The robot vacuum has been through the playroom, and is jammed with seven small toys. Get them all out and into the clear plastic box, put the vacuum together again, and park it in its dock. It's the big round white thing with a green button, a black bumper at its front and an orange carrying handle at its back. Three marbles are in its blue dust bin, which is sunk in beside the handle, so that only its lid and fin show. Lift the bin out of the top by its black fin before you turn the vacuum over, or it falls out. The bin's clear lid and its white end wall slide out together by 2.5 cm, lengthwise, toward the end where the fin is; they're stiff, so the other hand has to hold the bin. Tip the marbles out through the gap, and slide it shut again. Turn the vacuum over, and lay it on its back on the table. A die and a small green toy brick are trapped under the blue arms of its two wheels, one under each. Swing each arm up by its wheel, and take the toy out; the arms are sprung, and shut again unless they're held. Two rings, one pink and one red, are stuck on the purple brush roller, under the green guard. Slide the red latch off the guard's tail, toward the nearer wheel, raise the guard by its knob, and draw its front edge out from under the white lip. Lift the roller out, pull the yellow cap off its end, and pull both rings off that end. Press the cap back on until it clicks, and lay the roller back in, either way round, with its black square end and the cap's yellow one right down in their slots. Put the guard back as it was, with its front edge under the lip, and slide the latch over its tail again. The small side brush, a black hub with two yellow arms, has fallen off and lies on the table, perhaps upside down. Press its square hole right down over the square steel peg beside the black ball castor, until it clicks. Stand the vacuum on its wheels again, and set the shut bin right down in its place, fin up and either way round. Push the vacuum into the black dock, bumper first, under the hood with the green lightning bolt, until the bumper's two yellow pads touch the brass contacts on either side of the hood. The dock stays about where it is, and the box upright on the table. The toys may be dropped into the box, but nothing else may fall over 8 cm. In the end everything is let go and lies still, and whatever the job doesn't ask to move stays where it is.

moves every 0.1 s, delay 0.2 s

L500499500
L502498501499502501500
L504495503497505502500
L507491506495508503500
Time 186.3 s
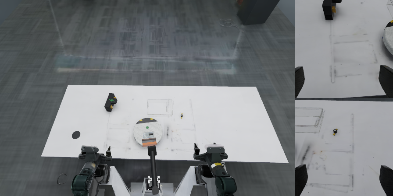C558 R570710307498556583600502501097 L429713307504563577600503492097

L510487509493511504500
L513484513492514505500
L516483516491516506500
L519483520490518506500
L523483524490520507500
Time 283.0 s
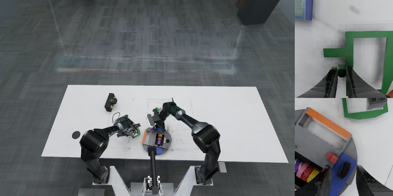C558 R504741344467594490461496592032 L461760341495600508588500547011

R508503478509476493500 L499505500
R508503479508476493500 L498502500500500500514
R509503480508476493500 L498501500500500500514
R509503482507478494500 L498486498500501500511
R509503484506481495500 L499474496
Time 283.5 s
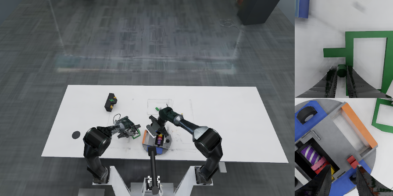C558 R506742335479597492433491574032 L461762341496600508587500549023

R508502487505485496500 L500466497
R506502491503489497500 L501470497
R507503490504486496500 L502480499
R508504487505481494500 L502489500
R507503489504485495500 L503493501
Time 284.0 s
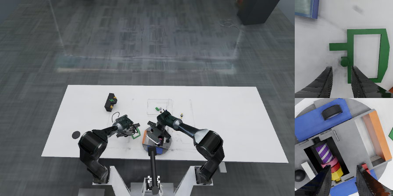C558 R508743331486599494419492558032 L460754340495600508587500548024

R507503490504485495500 L503493501
R508504491504486495500 L503493501
R508504490504485495500 L503494501
R507503493503489496500 L503495501
R506503494502490497500 L502497501
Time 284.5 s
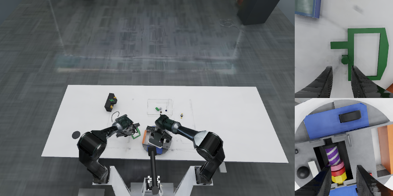C558 R510744327493600497408495539032 L461753340495600508587500548024

R506503494502489497500
R507504492503487496500
R506504492503487496500
R505503495502491497500
R504501498501495498500
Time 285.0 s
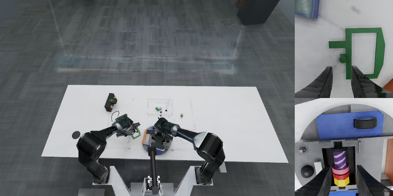C558 R511746324498600498403499525032 L461752340496600508587500548024

R503501499
R503501499
R502501498
R502500498
R502500499
R502500499
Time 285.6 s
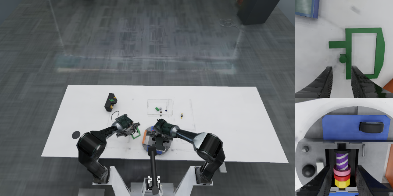C558 R512746324500600499402500522032 L461752340496600508587500548024

hold
hold
hold
hold
hold
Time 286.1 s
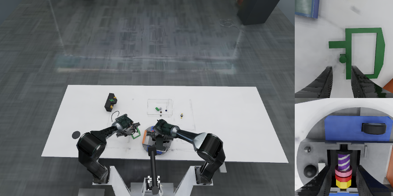C558 R512746324500600499402500521032 L461752340496600508587500548024

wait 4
R500509500
R500516500
R500517500
R499518500
R500517500
R500516499
R500515499
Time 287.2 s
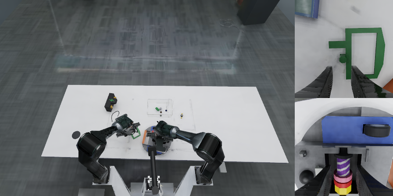C558 R512751324499600500402499521032 L461752340496600508587500548024

R500513499
R500513500
R500513500
R501512499
R501509499
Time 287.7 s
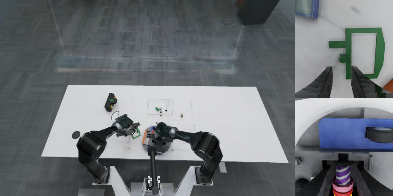C558 R512755323499600500402499521032 L461752340496600508587500548024

R501506499
R501505500
R501505500
R501504500
R501504499
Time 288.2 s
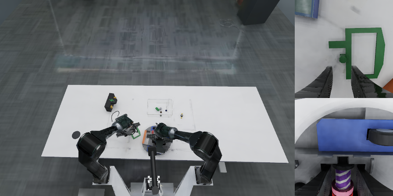C558 R512756323499600500402499521032 L461752340496600508587500548024

R501503500
R500502500
hold
hold
hold
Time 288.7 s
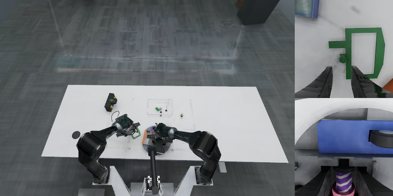C558 R512757323500600499402500521032 L461752340496600508587500548024

hold
R500500500500501500468
R500500500500501500468
R500500500500500500481
R500500500500500500481
R500500500500500500481
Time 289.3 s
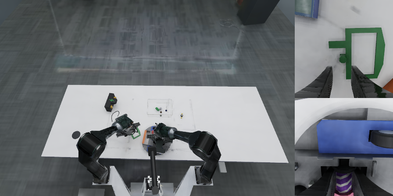C558 R512757323500600499402500521019 L461752340496600508587500548024

R500493500
R500487500
R501481500
R500477500
R500468500
R500462500
R499466498498508502490
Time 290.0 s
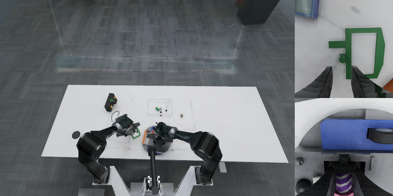C558 R512752323501600499402501521019 L461752340496600508587500548024

R499475496496516504490
R498483495495522506490
R496485494494525507490
R495485494493525507490
R495486494493525507490
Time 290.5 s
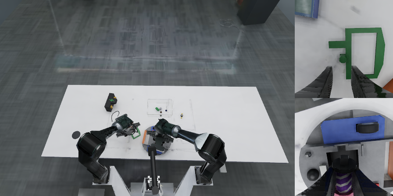C558 R511744322496600497408497538019 L461752340496600508587500548024

R496487494492525507490
R495487494492525507490
R495489494491525506490
R494489495491525506490
R494490496491525506490
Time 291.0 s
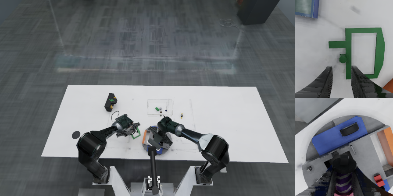C558 R509740321486599491426495567019 L461752340496600508587500548024

R494490496490525505490
R493490497490525505490
R492489498490525505490
R492489498489525505490
R492489499489524505490
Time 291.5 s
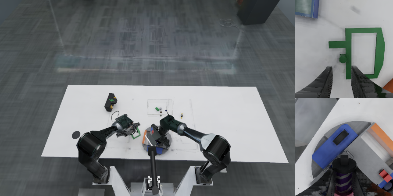C558 R507738320477596486452502588019 L461752340496600508587500548024

R492489499489524505490
R492490499489524504490
R492490499488524504490
R491490500488524504490
R491490501487524504490
